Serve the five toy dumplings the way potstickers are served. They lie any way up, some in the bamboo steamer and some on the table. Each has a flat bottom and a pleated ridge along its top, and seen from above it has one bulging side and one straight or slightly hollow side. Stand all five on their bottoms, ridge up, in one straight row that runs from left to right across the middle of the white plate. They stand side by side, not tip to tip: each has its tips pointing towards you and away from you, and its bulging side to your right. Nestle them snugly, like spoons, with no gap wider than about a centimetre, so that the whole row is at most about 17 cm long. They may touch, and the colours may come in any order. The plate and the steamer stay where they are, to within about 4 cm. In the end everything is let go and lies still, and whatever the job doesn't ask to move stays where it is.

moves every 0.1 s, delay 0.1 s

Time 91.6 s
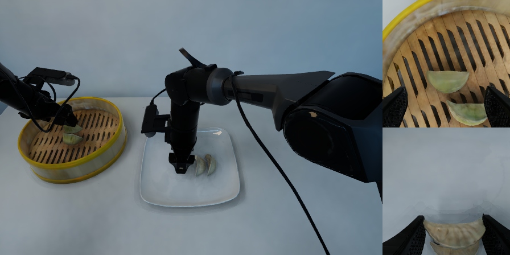C544 R495620342492600505502495600054 L415606373518587546595495470074

hold
R503505502
R504509504501500501500
R505509504
R506510503
R506509503
R507508503501502500500
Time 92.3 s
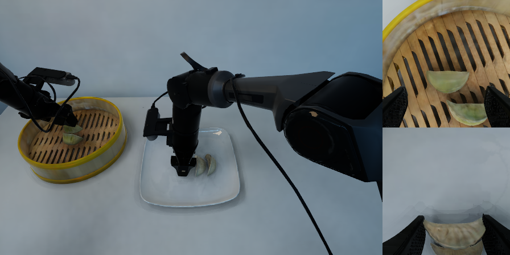C544 R496623342492600504501496600054 L415606373518587546595495470074

R506507503
R507506503
R508505504
R507504504
R504503504
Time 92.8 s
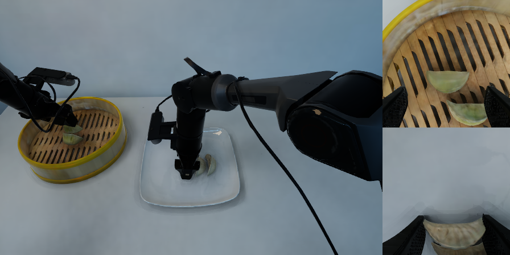C544 R498625341492600504502496600054 L415606373518587546595495470074

R502502504
R502502504
R502501504
R502501504
R502501503
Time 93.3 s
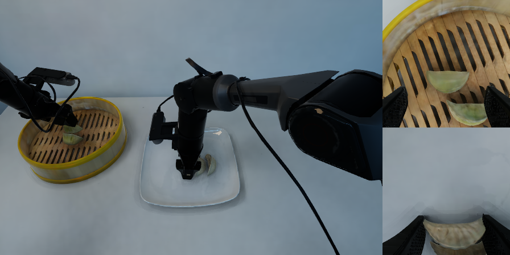C544 R499625342492600505502496600054 L415606373518587546595495470074

R501501502
hold
hold
hold
R501500500499500499517
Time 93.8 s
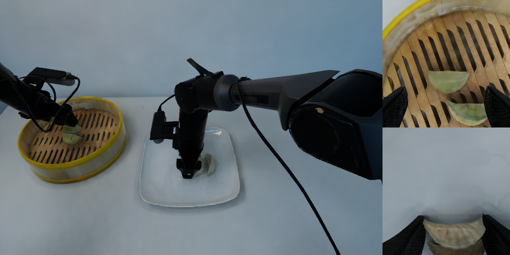C544 R499625342492600505503495600054 L415606373518587546595495470074

R501500500499500499517
R500500500499500500510
hold
hold
hold
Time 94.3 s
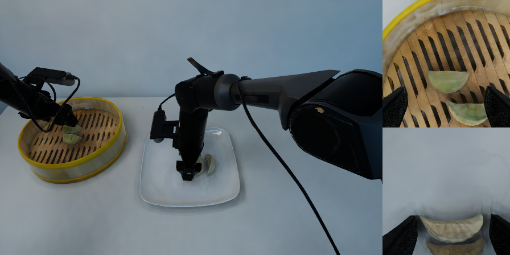C544 R499625343491599506503495600069 L415606373518587546595495470074

hold
R501502499
R501502499
R500502499
R500502499
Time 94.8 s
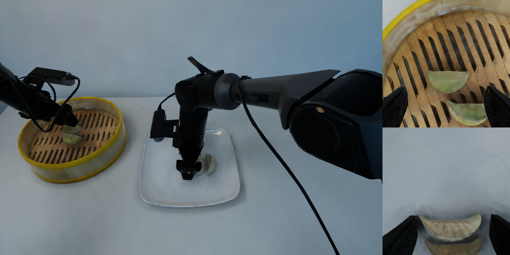C544 R499625343491599506502495600069 L415606373518587546595495470074

hold
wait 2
R502494495499500498500 L502507505501499500500
R503488491498499497500 L504513509502498500500
R507474493500501499500 L504518510
R510461499503502501500 L506523508
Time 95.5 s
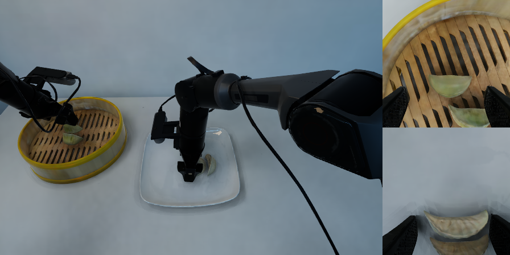C544 R500624341493600503502498600069 L415607375517586548596496472074

R511454503505503503500 L506523506
R521459506506506503500 L506521505498500500500
R530465508506508503500 L505519504
R536469510507510502500 L504517504
R526478508506507502500 L502512505
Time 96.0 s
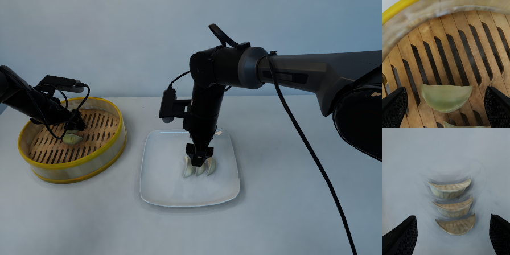C544 R506609342490599508508493599069 L417614377517586547596496472074

R527480507507507502500 L502507504
R530479507508508502500 L501504504
R537476507509510502500 L501503503
R529480508508508502500 L501503503
R530480506508508502500 L501503503
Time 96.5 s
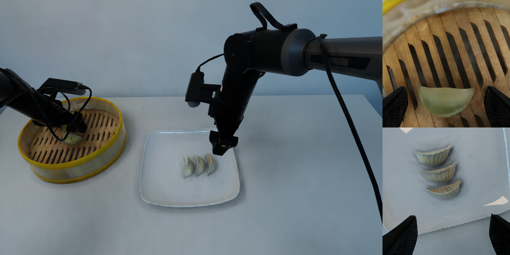C544 R518601344488598515519487597069 L417616377517587547596496473074

R533480503508508502500 L501502502
R539478501509510502500 L501501502
R530482502508508502500
R530483500509508501500
R533483498509509501500
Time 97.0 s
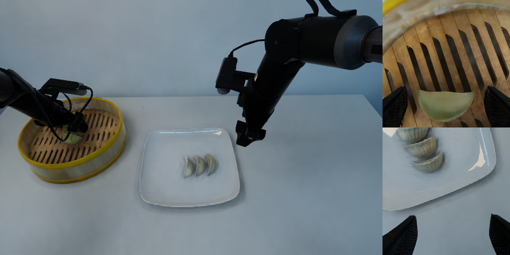C544 R531594344488596523530481593069 L417617378517587547596496473074

R540482496510510501500
R531485498509508501500
R531486495509508501500 L500500500499500500492
R533486492510509501500 L500500500499500500492
R539485489510511501500 L500500499499501500485
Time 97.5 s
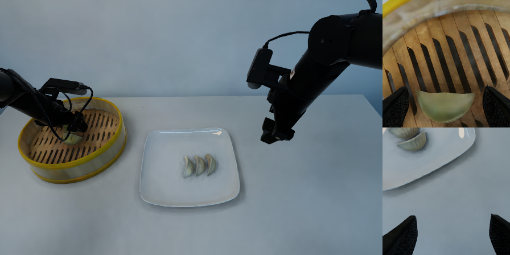C544 R544589341489594533542474587069 L417616379517586547596496473069

R530488493509508500500 L500501497499501500485
R529489491509509500500 L500502497499501500485
R532491487510510500500 L500502497499501500485
R536490483511511500500 L500501498499500500485
R529492487509509499500 L500501498499500500492
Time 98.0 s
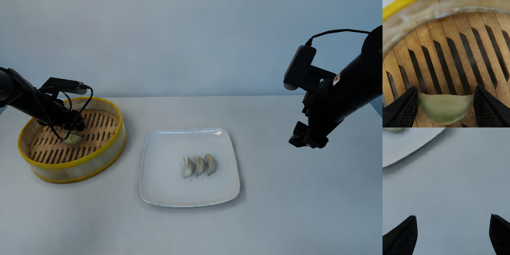C544 R557586336493590543553467578069 L417616379517586547596496472053

R524494489508507499500 L500501498499500500492
R521495490508507499500 L500501498499500500492
R519496490507506499500
R517496491506505499500
R514497493506505499500
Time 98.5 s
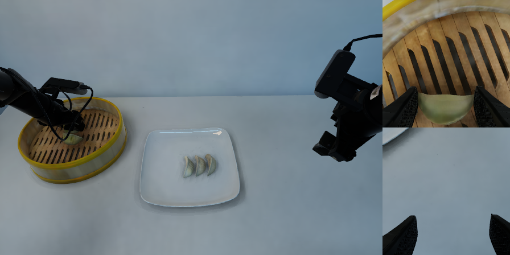C544 R566585330497587549561462570069 L417616379517586547596496472053

R511497495506504499500
R507497498505502499500
R507497498504502499500
R508497498504502499500
R508498496504503499500
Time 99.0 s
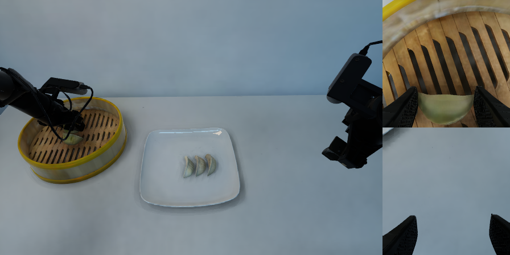C544 R569585327499586552564461566069 L417616379517587547596496472053

R508498496504502499500
R506498498504502499500
R504497500504501499500
R502497502503500499500
R502497503503500499500
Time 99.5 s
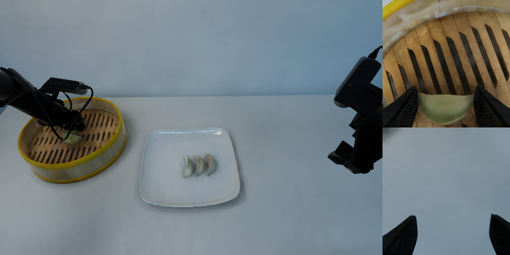C544 R571585326501585553565460564069 L417616379517587547596496473053

R502497503503500499500
R502497503503500499500
R501498502
hold
hold
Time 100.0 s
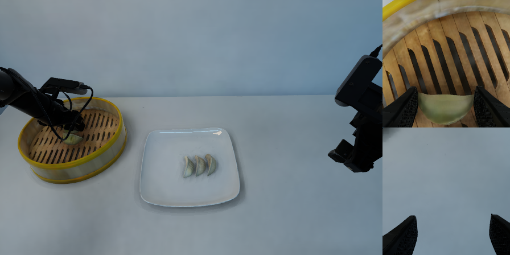C544 R571584326501584554565458563069 L417616379517587547596496473053

hold
hold
hold
hold
L501495496498500499506
L501489493496501499500
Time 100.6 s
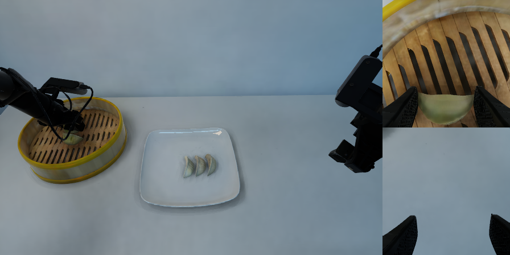C544 R571584326502584555565457563069 L417616378517587547596496473053

L504468491498504502500
L505446494501508507500
L511440494505513512500
L517443492507516515500
L522455485507519516500
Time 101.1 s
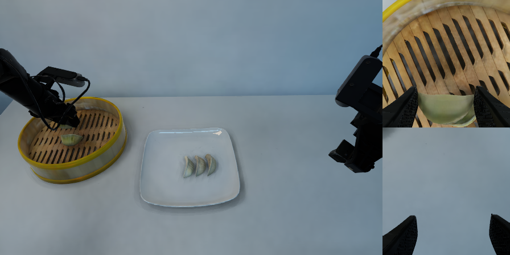C544 R571584326502584555565457563069 L420604372515590541593501463054

L522464480505519517500
L520471478504520517500
L518473478504520517500
L517477479504520517500
L516479479504520517500
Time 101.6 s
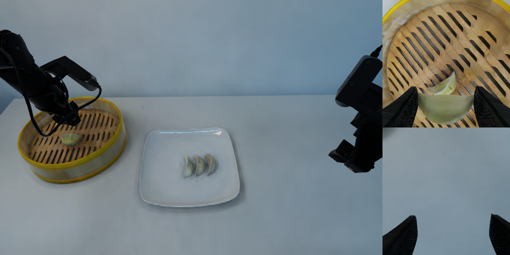C544 R571584326502584555565457563069 L429593362506592539577521440054

L515482480503520518500
L513485481503520518500
L512488482502520518500
L512490483502520517500
L511492484502520517500
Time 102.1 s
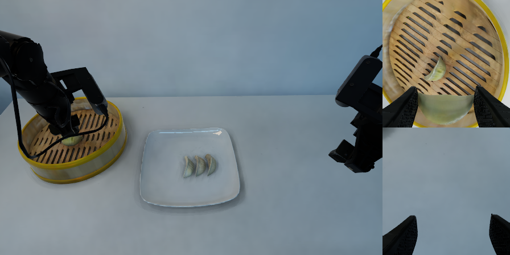C544 R571584326502584555565457563069 L435590351494592538551536422054

L511493485501520517500
L510494486501521517500
L510495487501521517500
L509497488501521517500
L509498489501520516500
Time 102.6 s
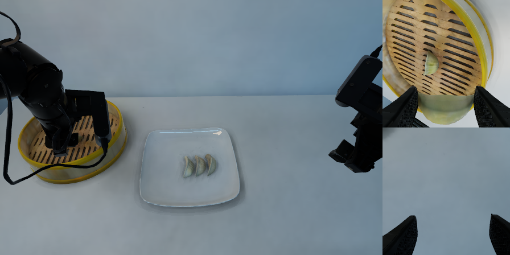C544 R571584326502584555565457563069 L438591342482590539519542411054

L509500490500520516500
L510502491499520516500
L510505492499520517500
L510507493498520517500
L511509495498520517500
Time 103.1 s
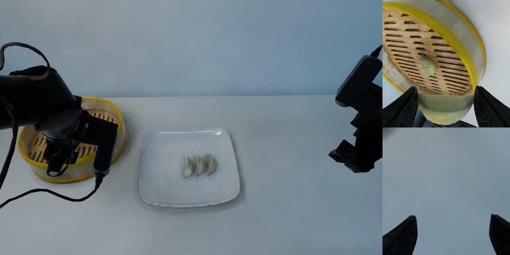C544 R571584326502584555565457563070 L440594336472586542485539409054

L511512495497520517500
L511516495495520518500
L511517495495520518500
L511518496495519518500
L511519496495519518500
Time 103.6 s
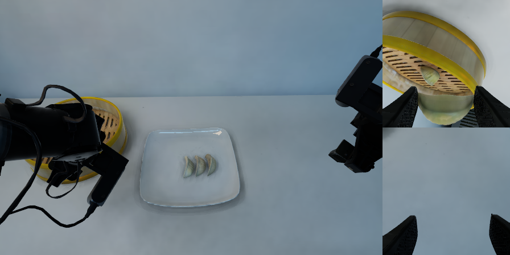C544 R571584326502584555565457563070 L443600332463581545454526415054

L511519496495519518500
L511519496495519518500
L513522498496519516500
L515525499497519514500
L512528499498513509500
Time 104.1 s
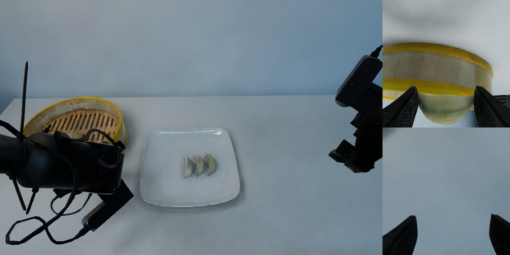C544 R571584326502584555565457563070 L445608329455574550430506429054

L510528499499508504500
L509526499499505501500
L508523498498504500500
L506519498498503499500
L505516498498502499500
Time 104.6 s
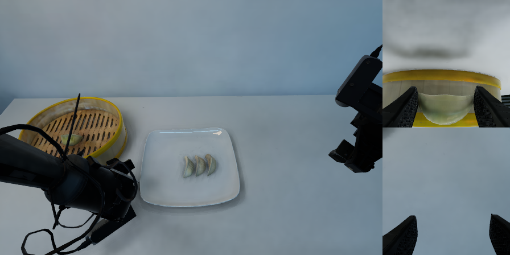C544 R571584326502584555565457563070 L446617329454571553424499435054

L504514498498502499500
L504514498498502500500
L504512498497502500500
L504511498498502499500
L505510499498502499500
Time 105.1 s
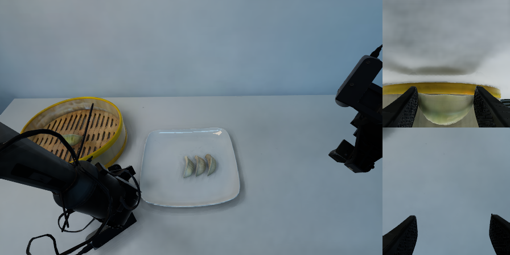C544 R571584326502584555565457563070 L446621328453571552424498435054

L504509499
L504508499
L504507499
L505506499
L505505499
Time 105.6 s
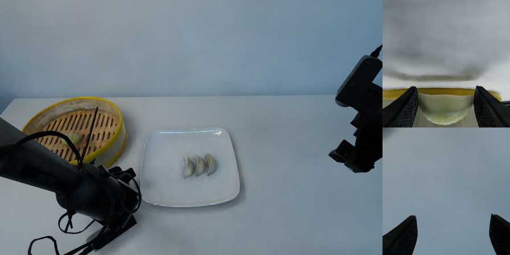C544 R571584326502584555565457563070 L446623328453571552424497435054

L505504499
L505504499498501499517
L505504499498502499517
L504503499498501499511
L503502499
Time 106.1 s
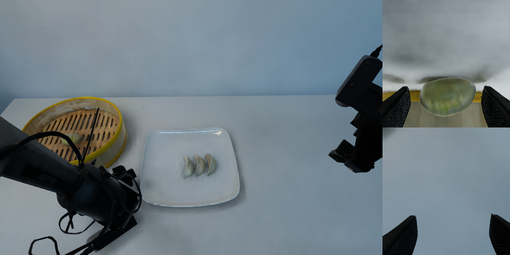C544 R571584326502584555565457563070 L446624328454572552424497436069

L502501500
hold
hold
hold
hold
